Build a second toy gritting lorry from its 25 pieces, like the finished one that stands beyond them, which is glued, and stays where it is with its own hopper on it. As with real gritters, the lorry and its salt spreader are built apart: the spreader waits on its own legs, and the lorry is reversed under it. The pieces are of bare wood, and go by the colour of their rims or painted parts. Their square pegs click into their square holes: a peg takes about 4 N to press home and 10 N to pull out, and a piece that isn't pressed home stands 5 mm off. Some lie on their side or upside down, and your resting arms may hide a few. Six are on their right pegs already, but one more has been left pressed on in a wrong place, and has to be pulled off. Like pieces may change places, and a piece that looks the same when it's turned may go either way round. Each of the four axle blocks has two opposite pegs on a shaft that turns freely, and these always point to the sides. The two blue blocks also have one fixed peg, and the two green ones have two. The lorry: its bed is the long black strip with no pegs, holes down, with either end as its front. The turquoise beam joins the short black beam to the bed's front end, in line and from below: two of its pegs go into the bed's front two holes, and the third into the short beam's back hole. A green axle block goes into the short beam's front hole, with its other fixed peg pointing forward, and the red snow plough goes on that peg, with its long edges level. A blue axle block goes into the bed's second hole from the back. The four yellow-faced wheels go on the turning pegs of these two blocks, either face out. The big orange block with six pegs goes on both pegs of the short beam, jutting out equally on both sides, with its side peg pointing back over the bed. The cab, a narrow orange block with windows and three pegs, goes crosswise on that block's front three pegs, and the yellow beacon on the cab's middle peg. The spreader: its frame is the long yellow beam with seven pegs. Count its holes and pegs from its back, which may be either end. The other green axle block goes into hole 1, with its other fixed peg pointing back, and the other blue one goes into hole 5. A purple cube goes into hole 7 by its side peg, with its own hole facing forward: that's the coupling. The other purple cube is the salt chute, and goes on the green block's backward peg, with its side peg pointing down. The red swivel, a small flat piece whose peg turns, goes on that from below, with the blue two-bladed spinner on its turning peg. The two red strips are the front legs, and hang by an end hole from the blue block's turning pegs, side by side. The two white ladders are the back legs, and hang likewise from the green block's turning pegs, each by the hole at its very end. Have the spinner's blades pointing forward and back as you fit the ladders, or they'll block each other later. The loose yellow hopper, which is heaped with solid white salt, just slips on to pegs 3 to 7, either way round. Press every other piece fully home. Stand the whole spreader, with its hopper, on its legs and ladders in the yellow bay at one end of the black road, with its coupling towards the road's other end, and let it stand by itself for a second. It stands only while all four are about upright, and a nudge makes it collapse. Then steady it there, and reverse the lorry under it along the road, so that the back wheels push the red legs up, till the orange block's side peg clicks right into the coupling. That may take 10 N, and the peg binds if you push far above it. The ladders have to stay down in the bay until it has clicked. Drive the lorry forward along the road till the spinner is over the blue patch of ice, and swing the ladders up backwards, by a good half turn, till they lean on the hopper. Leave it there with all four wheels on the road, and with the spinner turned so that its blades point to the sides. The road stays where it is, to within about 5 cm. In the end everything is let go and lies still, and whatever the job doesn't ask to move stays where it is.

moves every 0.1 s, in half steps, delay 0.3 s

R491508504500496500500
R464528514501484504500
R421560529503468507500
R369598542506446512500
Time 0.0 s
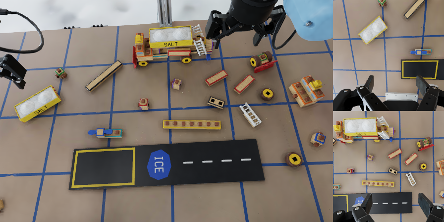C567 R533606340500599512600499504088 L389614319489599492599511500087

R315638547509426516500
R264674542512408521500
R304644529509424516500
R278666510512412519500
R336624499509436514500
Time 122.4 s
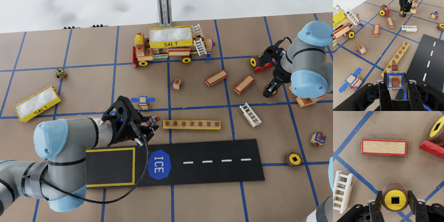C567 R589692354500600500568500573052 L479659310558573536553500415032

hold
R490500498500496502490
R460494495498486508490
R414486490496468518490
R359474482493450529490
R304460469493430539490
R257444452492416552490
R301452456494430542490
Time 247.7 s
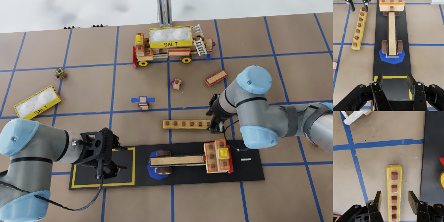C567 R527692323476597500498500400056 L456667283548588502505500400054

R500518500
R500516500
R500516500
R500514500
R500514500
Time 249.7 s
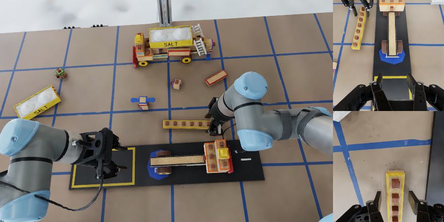C567 R526698323475597500498500400056 L456667283548588502505500400054

R500502500498500500469
R500502500498500500469
R500502500498500500469
hold
hold
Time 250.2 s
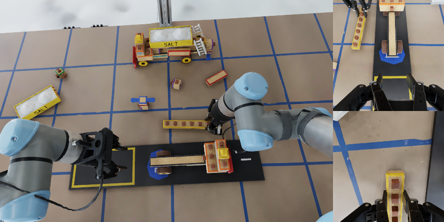C567 R526698323475597500498500400031 L456667283548588502505500400054

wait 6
R502500500
R502498500
R502490500
R500482500
R500472500
R500462502
R500458502
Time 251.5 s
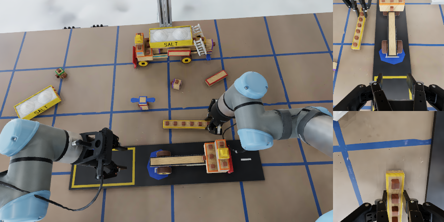C567 R526698322475597499498499400031 L456667283548588502505500400054

R501456502
R501458502
R501460504
R499466504
R499474504
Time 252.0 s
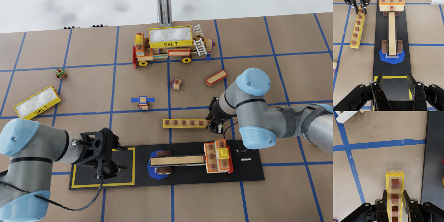C567 R527694322475597499498499400031 L456667283548588502505500400054

R499482504
R500488502
R500490502
R500494502
R500496502
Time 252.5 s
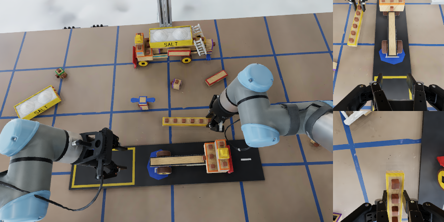C567 R527690322475597499498499400031 L456667283548588502505500400054

hold
hold
hold
hold
R512502501
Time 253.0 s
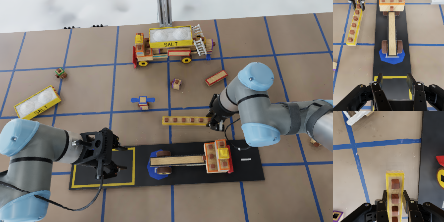C567 R526689322475597500498499400031 L456667283548588502505500400054

R545500508500506500490
R597496514500512500490
R658492518500518498490
R715488513500526498490
R762486501500532498490
R715488494498526500490
R736488475498528500490
R749488453498532500490
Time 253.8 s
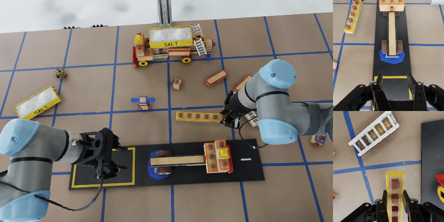C567 R543687325476597502491500400031 L456667283548588502505500400054

R699492456500526500490
R716490435500530500490
R719490415500532502490
R725490396500534502490
R716492384500534502490
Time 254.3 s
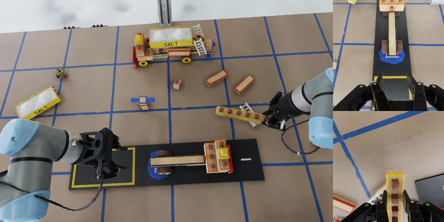C567 R576686323477597505477499403031 L456667283548588502505500400054

R690494382501532502490
R652496392501528502490
R608496414501520502490
R567498442500514500490
R537500465500508500490
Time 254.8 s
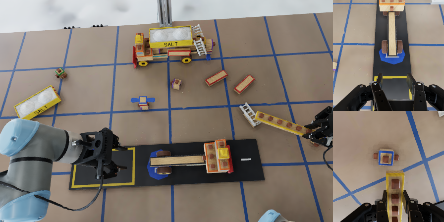C567 R612684308477597509460499408031 L456667283548588502505500400054

R517500481
R509502490
R503502495
R501502496
hold
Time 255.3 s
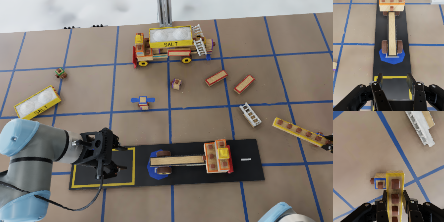C567 R622683300478597511453500412031 L456667283548588502505500400054

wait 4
R518504510
R557516528
R575522538
R570520535
R552514524
R531508515
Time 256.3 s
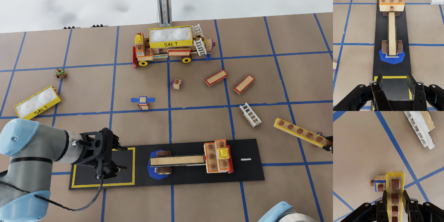C567 R623684299478597511453499412031 L456667283548588502505500400054

R517504508
R509502504
R505500503
R503500503
hold
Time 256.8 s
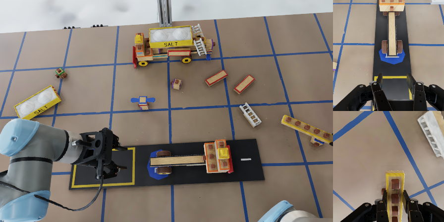C567 R631686303478597511453499412031 L456667283548588502505500400054

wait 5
R498502500
R498504500
R500506500
R498508500
R499508498
R499510498
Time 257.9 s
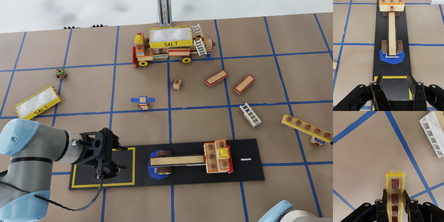C567 R632686304478597511453500412031 L456667283548588502505500400054

R499510498
R500510498
R500508498
R500506500
R500504500
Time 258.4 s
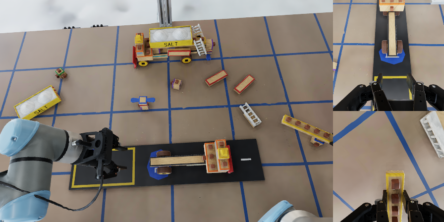C567 R632687304478597511453500412031 L456667283548588502505500400054

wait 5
R498502500
R498504500
R500506500502500500490
R500506500
R500508500
R500508500
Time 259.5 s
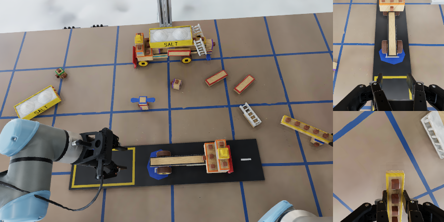C567 R632689304478597511453500412031 L456667283548588502505500400054

R500508500
R500508500
R500508500
R500508500
R500506500
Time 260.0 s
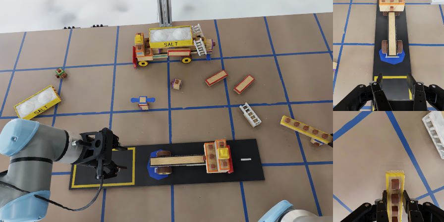C567 R632690304478597512453500412031 L456667283548588502505500400054

R500504500
hold
hold
hold
hold
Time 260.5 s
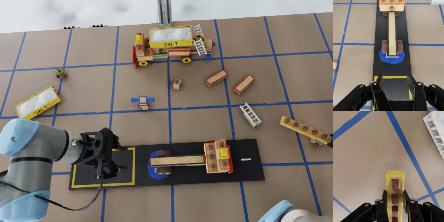C567 R632691304478597512453500412031 L456667283548588502505500400054

hold
R500500500
R500496500
R500488500
R500480500
R500470500
R501460502
R501454502
R501452502
R501454502
R503456503
R503464503
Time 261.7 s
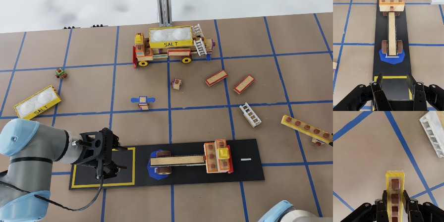C567 R632687303477597512453500412031 L456667283548588502505500400054

R504470501
R502480500
R502486500
R502490500
R501494502
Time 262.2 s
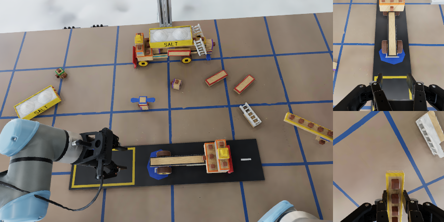C567 R632681303477597512453500412031 L456667283548588502505500400054

R503494503
R501496502
R501496502
hold
hold
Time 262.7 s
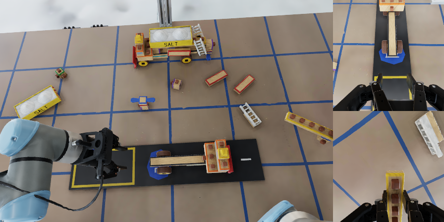C567 R632680303478597512453500412031 L456667283548588502505500400054

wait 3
R497500505
R490498526500498500490
R474492558500496500490
R455486596498494500490
R427480637497492497490
R392476674497492497490
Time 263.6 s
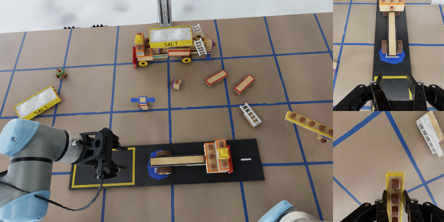C567 R632679305478597512453500412031 L456667283548588502505500400054

R350474703497490497490
R371480665497492497490
R334480677499490498490
R291482686499490496490
R322486648499492498490
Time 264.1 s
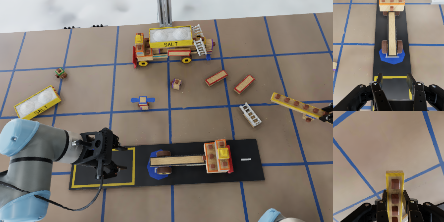C567 R620676326478597510456500410031 L456667283548588502505500400054

R271486656500492498490
R324492611500494498490
R269492619500492498490
R214494618500490498490
R259496594500492500490
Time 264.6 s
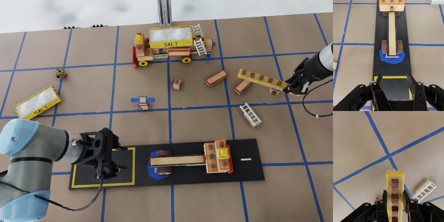C567 R593673351479597508461500408031 L456667283548588502505500400054

R209496585502492500490
R282498554
R241500545501494502490
R212500530501492502490
R266502520501494502490
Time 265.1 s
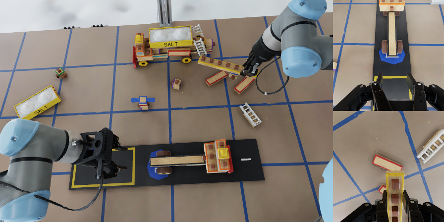C567 R556672367479598508465500406031 L456667283548588502505500400054

R248502505501494502490
R260504491501494502490
R276504485
R317504482
R376504486
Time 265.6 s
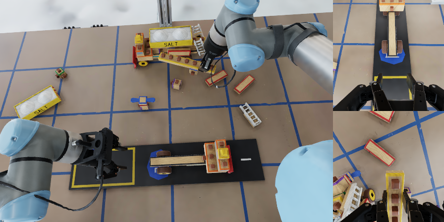C567 R518671372478597508468501405031 L456667283548588502505500400054

R427504489
R463504493
R482504498
R492504498
R498504500
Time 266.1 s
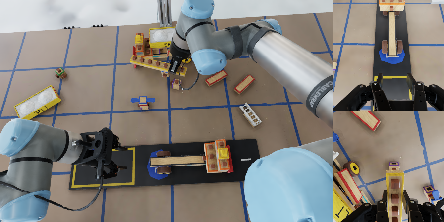C567 R493671370477597508469501405031 L456667283548588502505500400054

R500504500
hold
hold
hold
hold
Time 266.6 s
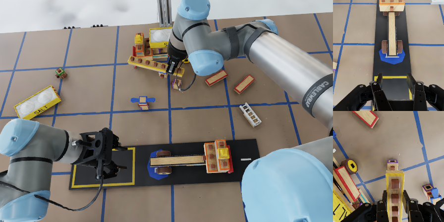C567 R491672369477597508469501405031 L456667283548588502505500400054

R495526503
R484572507
R477596509
R480586506
R485562503
R492536500
R497518497
R499508498
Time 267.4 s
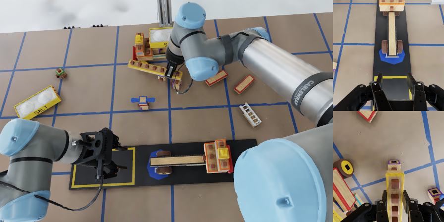C567 R489681371477597508469501405031 L456667283548588502505500400054

hold
R500496498
R500494498
R500494500
R502492500
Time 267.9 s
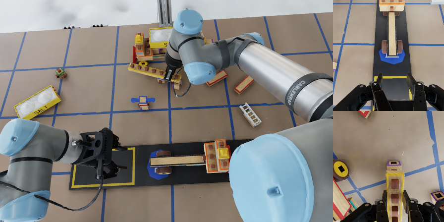C567 R489685371477597508469501405031 L456667283548588502505500400054

R502492500
R501492502
R500494502
hold
hold
hold
